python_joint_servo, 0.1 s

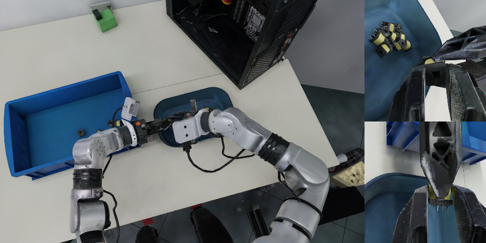R joints -66 -60 59 3 28 4 36, 362 -43 132, 40 72 -56, 83 -3 56, 15. L joints -66 24 -16 41 -55 64 -43, 365 -31 128, 17 -95 -27, -53 -32 78, 14. Camera 118 -9 761, 35 -9 -93, -25 -97 0
right.servo_j([-1.156, -1.052, 1.037, 0.052, 0.495, 0.064, 0.624])
right.gripper.move(0.015)
left.servo_j([-1.144, 0.416, -0.287, 0.709, -0.961, 1.114, -0.748])
left.gripper.move(0.014)

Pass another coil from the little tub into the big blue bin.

right.servo_j([-1.156, -1.053, 1.037, 0.053, 0.495, 0.064, 0.623])
right.gripper.move(0.000)
left.servo_j([-1.140, 0.414, -0.284, 0.695, -0.962, 1.116, -0.734])
left.gripper.move(0.000)
